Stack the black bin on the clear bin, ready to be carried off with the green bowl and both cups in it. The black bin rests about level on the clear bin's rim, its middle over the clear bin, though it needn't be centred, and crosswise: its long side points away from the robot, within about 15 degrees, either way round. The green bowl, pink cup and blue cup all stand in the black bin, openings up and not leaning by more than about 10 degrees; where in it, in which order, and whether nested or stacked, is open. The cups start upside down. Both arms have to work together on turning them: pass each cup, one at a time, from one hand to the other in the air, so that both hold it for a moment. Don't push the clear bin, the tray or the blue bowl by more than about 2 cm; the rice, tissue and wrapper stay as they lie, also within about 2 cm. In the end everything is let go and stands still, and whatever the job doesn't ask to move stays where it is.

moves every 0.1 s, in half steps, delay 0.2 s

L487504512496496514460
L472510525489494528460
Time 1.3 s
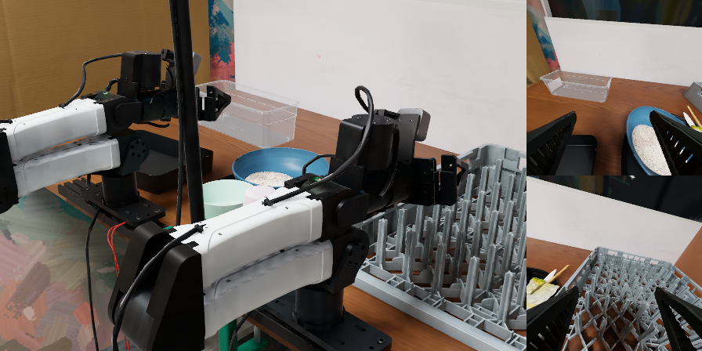C523 R564590466571511570570481432094 L473590559563513576577494437093

L464506533486494539468
L468486532491500540486
L472484531493506540494
L470486532491508542500
L466490535489510541500
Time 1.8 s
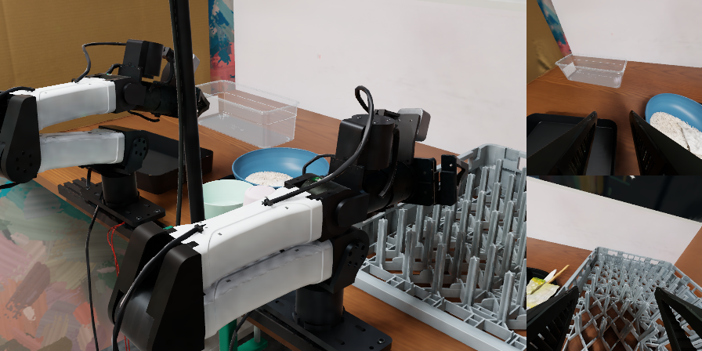C523 R564590466571511570570481432094 L464596566549539578584505445041

L464488542489510541500
L455492546486510537500
L450496550481512535500
L469488536492514523500
L469488536492516517500
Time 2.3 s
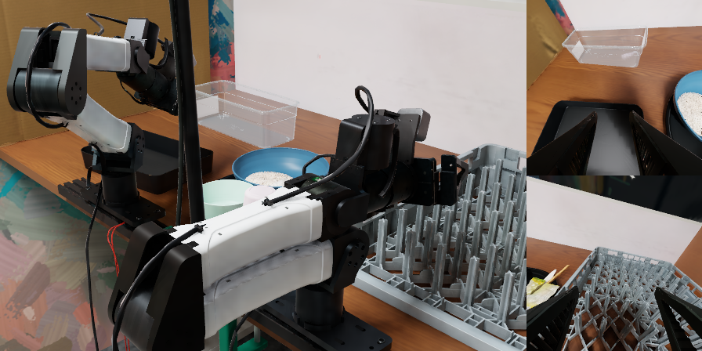C523 R564590466571511570570481432094 L452601574533565568582516445041

L457496538487514514500
L451494546487512512500
L450504542486514508500
L445504539487514504500
L439504543487514499500
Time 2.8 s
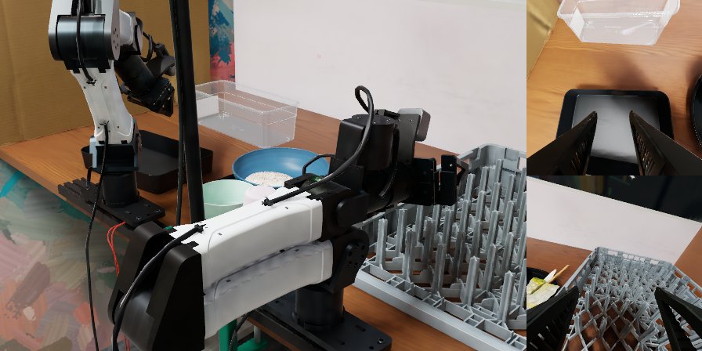C523 R564590466571511570570481432094 L441605580527579555580514441041

L464496533496514499500
L463500530499514496500
L452504528496512493500
L434514532493510490500
L458504527500510492500
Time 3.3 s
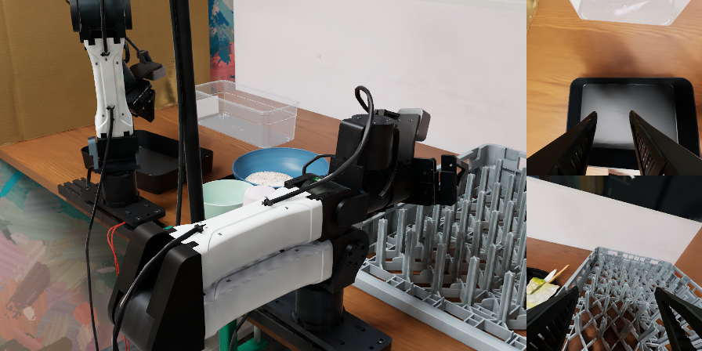C523 R564590466571511570570481432094 L429610584528585544579505439041

L457504525501512489500
L448508523501510487500
L437518527498508486500
L457510523501508489500
L465504523505508490500
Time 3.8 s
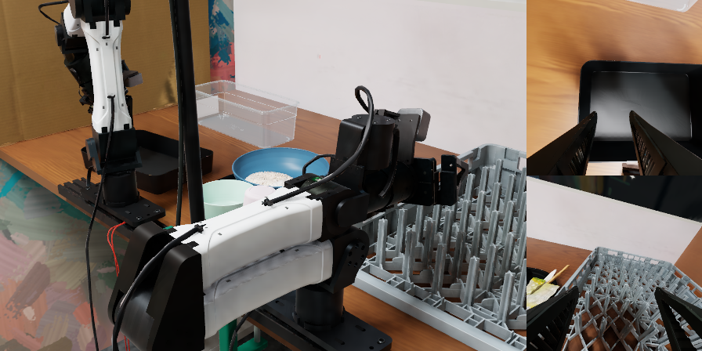C523 R564590466571511570570481432094 L416616586534587535579493439041

L466500520505506490500
L464504519505506490500
L470504519505506490500
L476500519506506492500
L480498518506504492500
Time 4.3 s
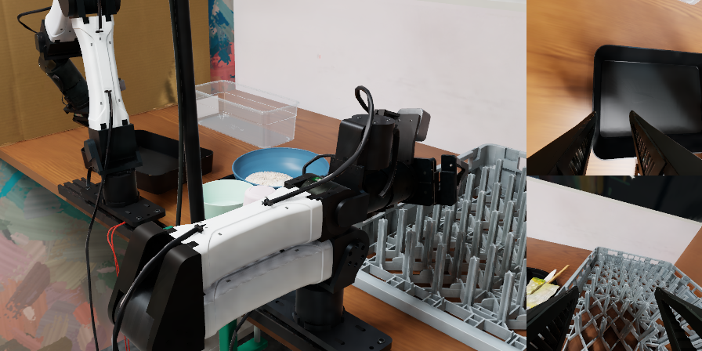C523 R564590466571511570570481432094 L409619587538587532578489439041

L482496518507504494500
L482498516506502492500
L482498516506502492500
L482500516506502492500
L488496516507502494500
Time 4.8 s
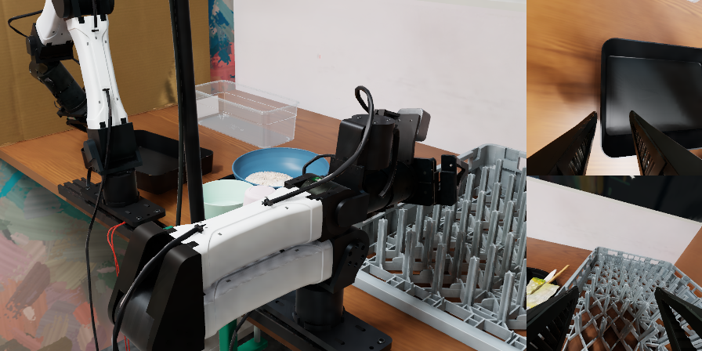C523 R564590466571511570570481432094 L406621587541586531577485438041

L492494517507502496500
L496490516507502496500
L496490516507502496500
L496492516507502496500
L496492514507502496500
L497494511505500496500
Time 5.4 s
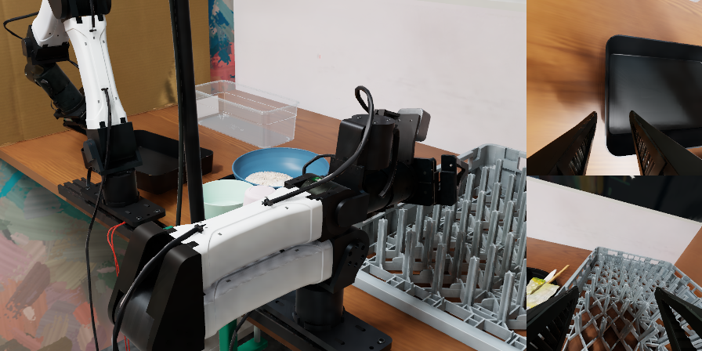C523 R564590466571511570570481432094 L404621588542585531577485438041

L500496506
hold
hold
hold
hold
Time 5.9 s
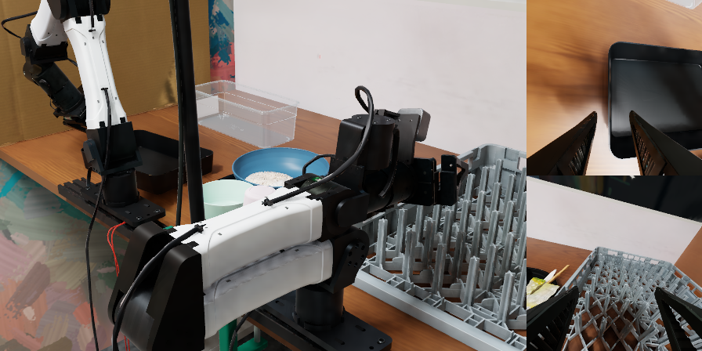C523 R564590466571511570570481432094 L404621589544584533576485437041

hold
L509526510
L521552521
L525552514
L544560502490500493500
L546564508490498495500
L540552501490498495500
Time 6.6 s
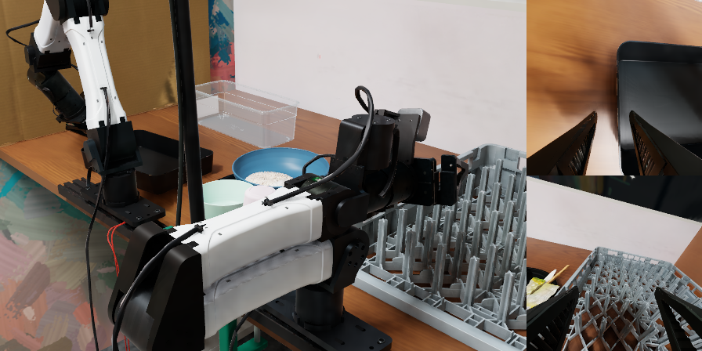C523 R564590466571511570570481432094 L404627594542584535576489436041

L534534488488496493500
L521516486493496496500
L516510489493498498500
L517510487493498498500
L518510489493498498500
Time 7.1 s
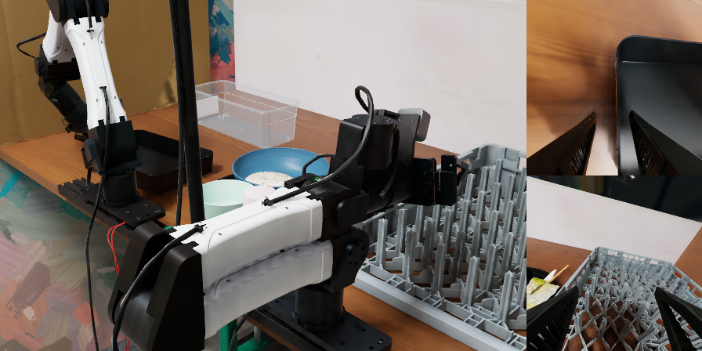C523 R564590466571511570570481432094 L407632596543583534576487437041

L514508490496498499460
L507504496498500501460
L501500498499500502485
hold
hold
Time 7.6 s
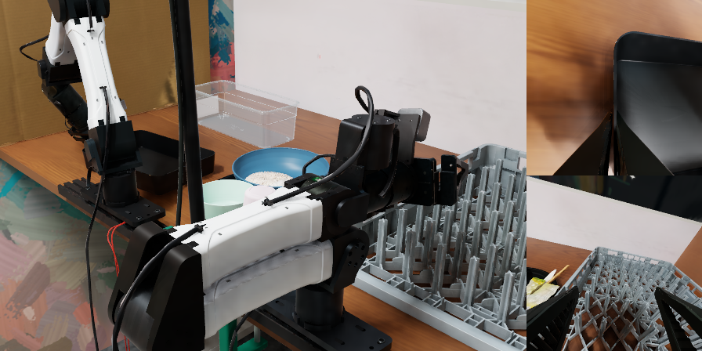C523 R564590466571511570570481432094 L409633594544584533577484438003

hold
L502454499498498501498
L504408499498496501498
L513376517505482503498
L517358551518468505498
L531374556515456502498
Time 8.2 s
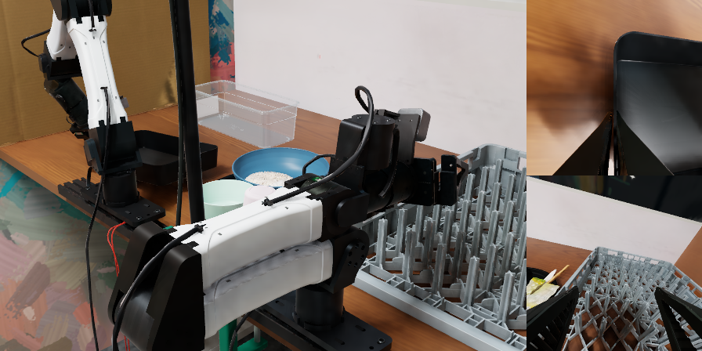C523 R564590466571511570570481432094 L412629590544586527577480439003

L541398548509448495498
L545422541504442493498
L547436532501438489498
L548446528499438488498
L546450528499436490498
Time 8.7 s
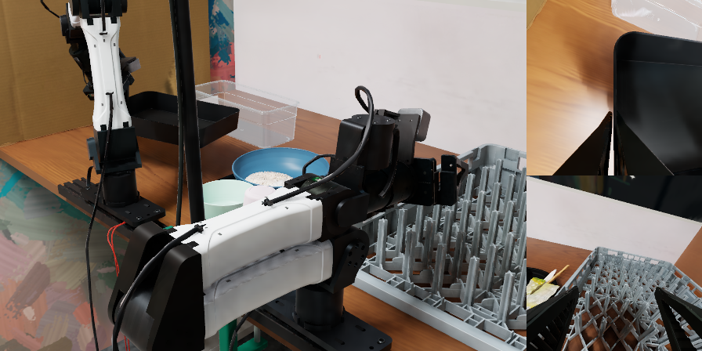C523 R564590466571511570570481432094 L420609598530585542590489457003

L547454532500436492498
L545456533502436493498
L542460536504434493498
L540458538507434494498
L540456545509434495498
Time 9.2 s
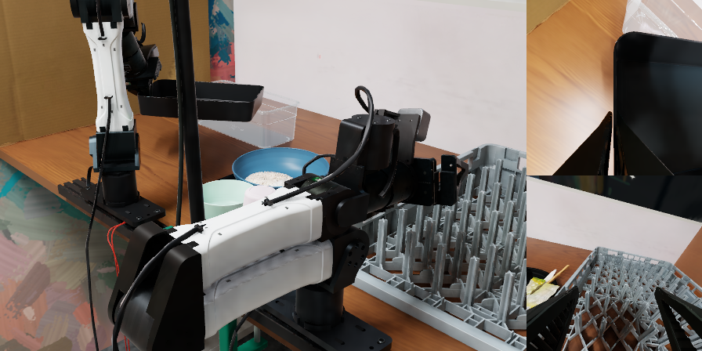C523 R564590466571511570570481432094 L435604603515587547599487492003

L542452552513434496498
L543452561514432498498
L544464558512432497498
L544468558512432499498
L544466560514432498498
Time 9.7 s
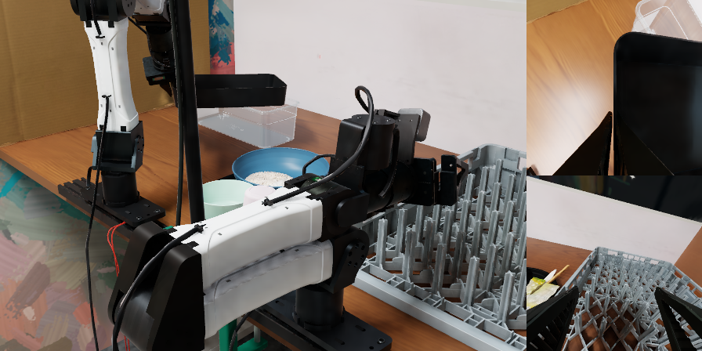C523 R564590466571511570570481432094 L447602607499588548597489522003

L547466561518432499498
L543470562520436498498
L526472553520448498498
L511484545518460499498
L501492539518470499498
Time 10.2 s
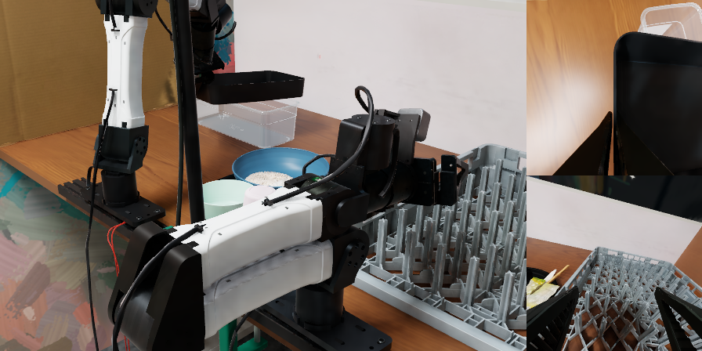C523 R564590466571511570570481432094 L461603613480588543583492555003

L502498537516478499498
L504500534513484501498
L503500530511486501498
L500502529509488504498
L500504527509490504498
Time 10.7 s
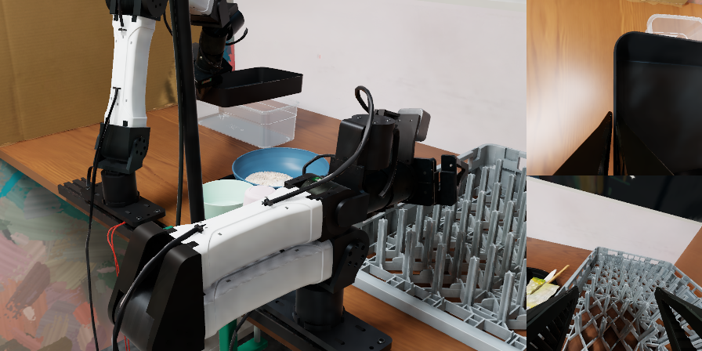C523 R564590466571511570570481432094 L463606615476587544576488564003

L500506527507492504498
L497508526506492505498
L497506524506494505498
L494502523506494505498
L493500521504496505498
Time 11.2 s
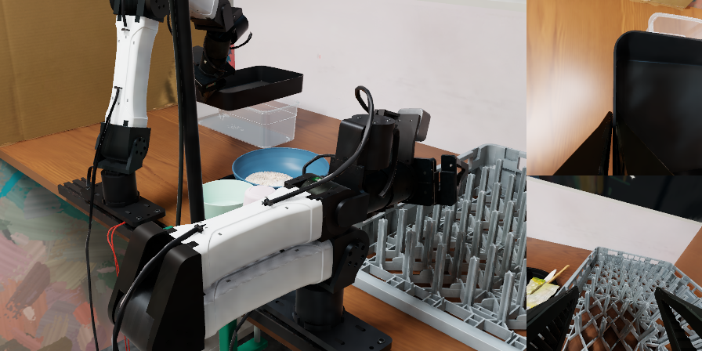C523 R564590466571511570570481432094 L464608616475586545573486567003

L493500519503496503498
L493500521503496503498
L493500519503496503498
L494498516
L495498510
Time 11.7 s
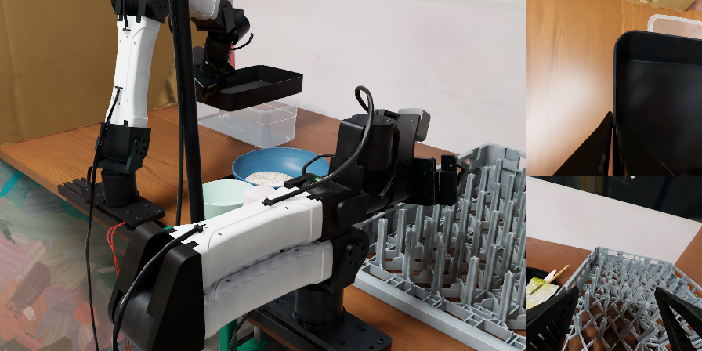C523 R564590466571511570570481432094 L464608617474585545573487567003

L495498506
L495498504
L495498504
L495498504
L497498503
L496498501
L496498501
L496498501
L496498501
